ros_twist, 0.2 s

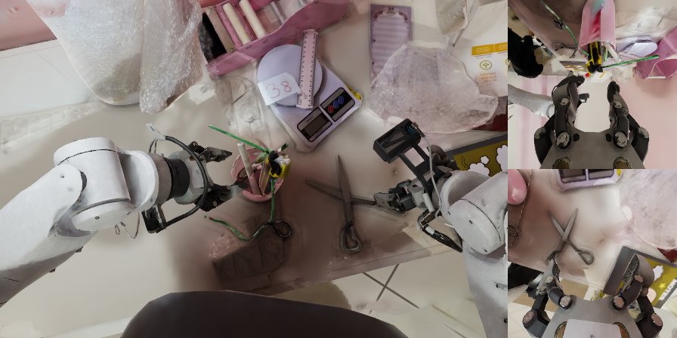R 424 -239 108, 37 28 -89, 67 -74 4, 120. L 375 57 193, 30 -62 -72, 89 45 -1, 49. Camera 188 -3 1013, 23 3 -97, 12 -99 0

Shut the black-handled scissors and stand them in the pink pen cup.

right_twist: {linear: {x: -0.073, y: 0.101, z: -0.065}, angular: {x: -0.25, y: 0.26, z: 0.34}}
right_gripper: {position: 0.120}
left_twist: {linear: {x: -0.039, y: 0.091, z: 0.069}, angular: {x: 0.00, y: 0.00, z: 0.00}}
left_gripper: {position: 0.050}
